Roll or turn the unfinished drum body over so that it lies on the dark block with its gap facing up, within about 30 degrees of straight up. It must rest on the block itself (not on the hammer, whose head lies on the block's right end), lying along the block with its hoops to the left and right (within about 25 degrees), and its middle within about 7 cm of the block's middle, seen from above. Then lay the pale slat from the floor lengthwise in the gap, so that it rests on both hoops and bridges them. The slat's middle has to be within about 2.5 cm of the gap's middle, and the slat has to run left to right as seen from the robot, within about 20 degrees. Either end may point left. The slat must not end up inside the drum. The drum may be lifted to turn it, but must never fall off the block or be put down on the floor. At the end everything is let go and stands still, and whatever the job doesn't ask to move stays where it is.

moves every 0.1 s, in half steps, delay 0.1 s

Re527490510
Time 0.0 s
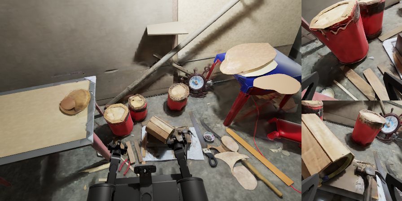C549 R542776396495535594594471516099e571774279 L427782386495539592595529493099e413774267

Re555480520
R496502500500494496500e572470529
R500496504500496496500e570468535
R496496504500494496500e563466540
R496496504500494496500e561464542
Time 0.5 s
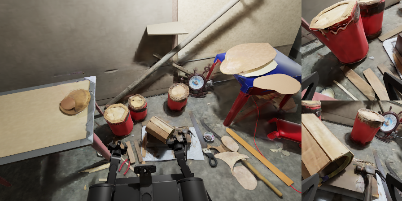C549 R543777395496535594595472514099e582769283 L427782386495539592595529493099e413774267

Re565458546
Re567452553
R500504498e564448554
R502504496e560446558
R504504496e547454547
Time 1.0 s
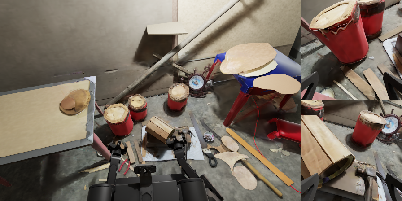C549 R541776396494534594594471516099e593762292 L427782386495539592595529493099e413774267

R506504496
R506504496
R506502496
R508500499
R504498500
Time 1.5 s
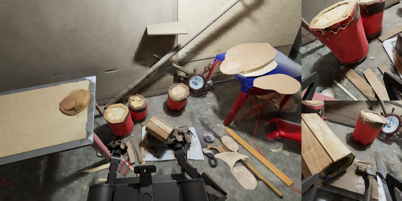C549 R542776396494535594594471517099e597758297 L427782386495539592595529493099e413774267

hold
hold
hold
hold
hold
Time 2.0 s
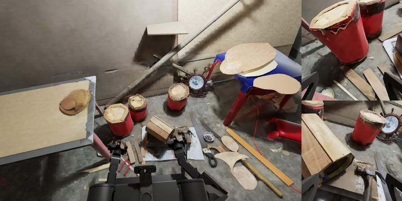C549 R542776396494535594594471517099e598757297 L427782386495539592595529493099e413774267

hold
R504504502501498512500
R506506504502496526500
R518512507501498538495
R524524506499496550495
R530534506494494552494
R535536510491494549500
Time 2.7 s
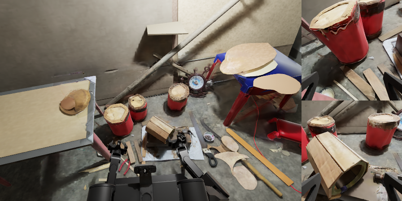C549 R539775398474526593597507525093e599756294 L427782386495539592595529493099e413774267

R537534515489496549495
R535536514487496549500
R533542514485494549495
R531542516483494549500
R529542522479496549494
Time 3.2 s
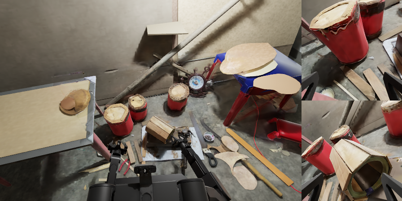C549 R542779400451515586576556533085e600756292 L427782386495539592595529493099e413774267

R522534528479496551500
R512532525477498551495
R510540523475498550500
R507536520472498552495
R506536524469500550500
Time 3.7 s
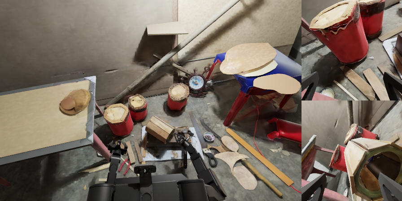C549 R544783404439505579537590522077e596758296 L427782386495539592595529493099e413774267

R501530522471502548494
R500530524469504550500
R497522514482504529500
R498514506496504506500
R498510498
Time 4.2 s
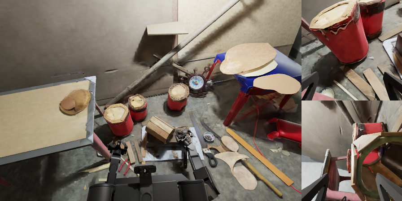C549 R545787409438500579502600502070e590762300 L427782386495539592595529493099e413774267

R498510498
R500510498
R498510498
R498512498
R496508498
R498506500
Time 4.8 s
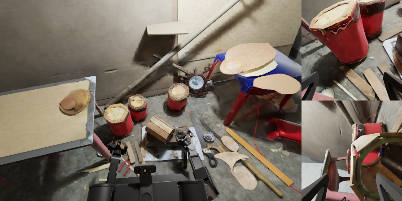C549 R544788409439500579502600502070e589762300 L427782386495539592595529493099e413774267

R500502500
hold
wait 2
R487506507500506500489
R477510516498512500489
R460510521498508502492
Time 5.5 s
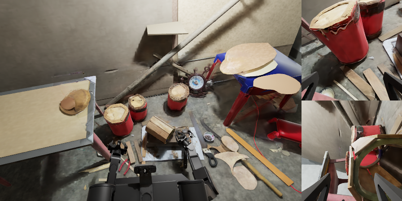C549 R544789410442501581503600501061e588763300 L427782386495539592595529493099e413774267

R458502523500504502500e461518515
R466496526e465514518
R479494519
R489498517
R491498515
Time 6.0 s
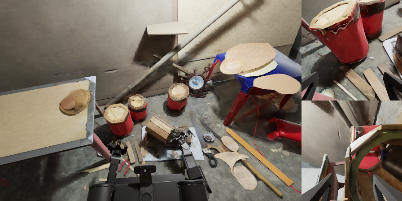C549 R536791414444501583501600500057e580767303 L427782386495539592595529493099e413774267

R487496515
R483496513
R483498513
R483500511
R485498509
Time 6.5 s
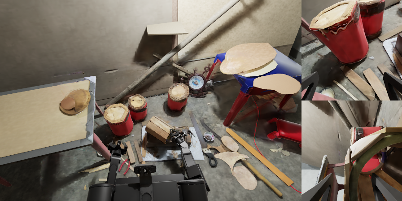C549 R534791417445500584501600501057e578767305 L427782386495539592595529493099e413774267

R490500505500500500460
R494498504500500498460
R494498504500498500460
R494498502500498500478
R496502500500500500481
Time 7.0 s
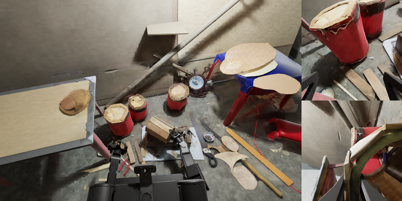C549 R533790418445500584502600501020e577767306 L427782386495539592595529493099e413774267

R496502500500500500481
R496502500500498500481
R496502500
hold
R496502500
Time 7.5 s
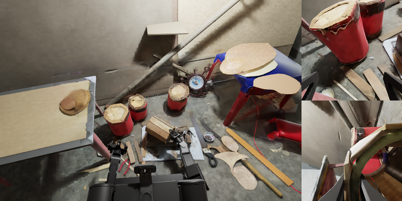C549 R533790418445500584502600502019e578767307 L427782386495539592595529493099e413774267

R496502500
hold
R496502500
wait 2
R498488500
R496472500
R504458500492500505490
R512448501483498513490
R520444499483496517490
R530450500483498521490
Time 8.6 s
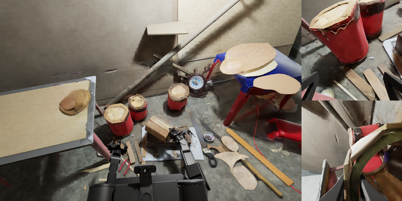C549 R532787419445509583495599486020e579766306 L427782386495539592595529493099e413774267

R534456502480502523490e491510483
R536454506483502521490e481514487
R530458508482504525490
R524466506480498527490
R525468510482496523490e487502513
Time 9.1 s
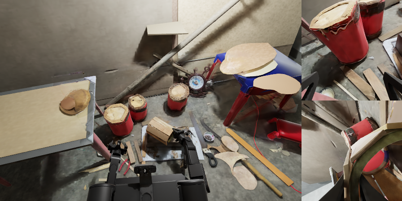C549 R538787418442521579476588459020e579767305 L427782386495539592595529493099e413774267

R529466516483498521490e481502521
R530470526480504523490
R518472523480500525490
R520470529480500523490e477494543
R524472532480500523490e473494546
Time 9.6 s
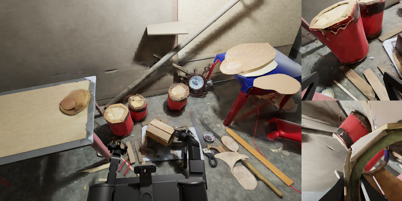C549 R541789417433531568465567435019e577766310 L427782386495539592595529493099e413774267

R516470537480504527490
R510474529480500525490
R514482527478500523490
R516486525476502522490e480480553
R520486525476502522490e478478553
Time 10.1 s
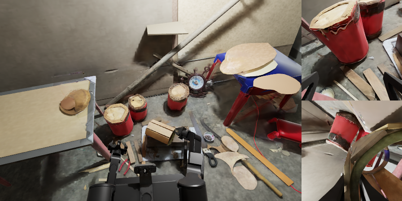C549 R542792420426536556458539418019e573763321 L427782386495539592595529493099e413774267

R510480529480504525490
R500486524478500523490
R505494520477500520490
R513494517481502519490e501466544
R521490515483504515490e504470536
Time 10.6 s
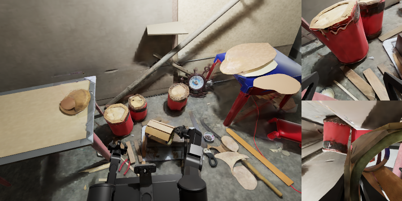C549 R541795421419537545456510411019e571756332 L427782386495539592595529493099e413774267

R515482519489508515490
R509480519491506515490
R513484517489506515490
R519482517491506513490
R521478517499506508490
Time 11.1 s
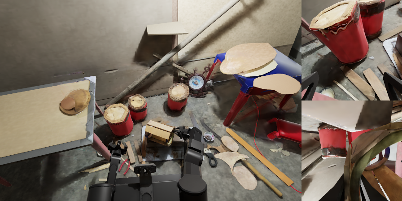C549 R540798421416537539455491411019e572751339 L427782386495539592595529493099e413774267

R521478515504504502490
R517476517506504502490
R519474517506504502490
R521472519508504503490
R517476517508504501490
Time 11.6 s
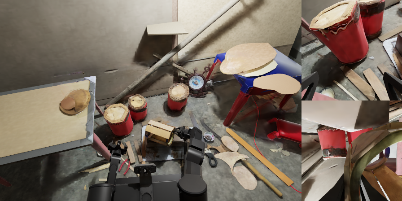C549 R541798421415535539454489412019e573748341 L427782386495539592595529493099e413774267

R507486511
R500494504
hold
hold
hold
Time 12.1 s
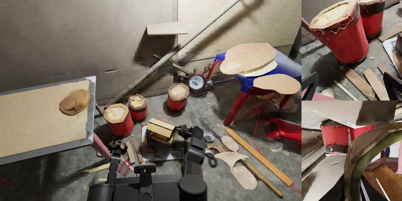C549 R543795423416535541453491412019e574748341 L427782386495539592595529493099e413774267

hold
L510500505502502498500e500500504
L537500517507510492500e497500516
L576498531511520483500e494500534
L613500544514528477500e490500555
L633500547516534473500e487496571
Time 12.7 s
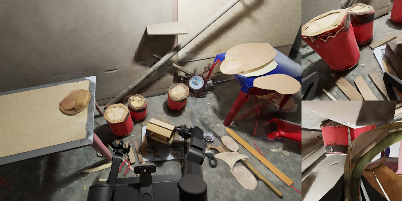C549 R543796423416535541453491412019e574748341 L437780390507532595597520486099e413774271

L646504542516538469500e485492579
L644512534514536467500e486488587
L639520523512534469500e486482593
L623532514508530472500e486476595
L602544507506524476500e488472595
